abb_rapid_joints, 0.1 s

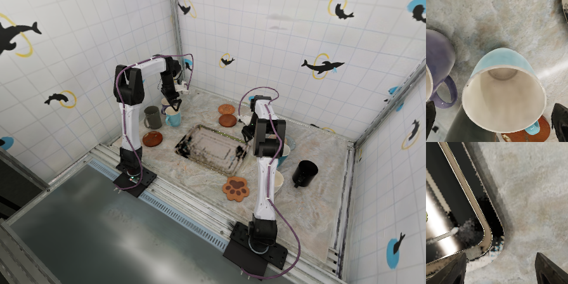R joints 25 142 127 -71 -6 -43, 447 -80 45, 4 12 -99, 93 -38 -1, 57. L joints 8 115 103 -77 0 39, 383 367 134, 3 1 -100, -50 -87 -2, 95. Camera -249 -264 783, 58 34 -74, 51 -86 0
T_ROB_R: MoveAbsJ [25.2,141.8,126.8,-70.6,-5.7,-43.1], vmax, fine, tool0;
T_ROB_R: g_MoveTo 56.9;
T_ROB_L: MoveAbsJ [7.7,114.7,102.8,-76.5,-0.3,39.5], vmax, fine, tool0;
T_ROB_L: g_MoveTo 95.4;

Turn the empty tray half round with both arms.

T_ROB_R: g_MoveTo 56.0;
T_ROB_L: MoveAbsJ [5.8,109.2,101.1,-82.7,-0.1,25.7], vmax, fine, tool0;
T_ROB_L: g_MoveTo 95.7;
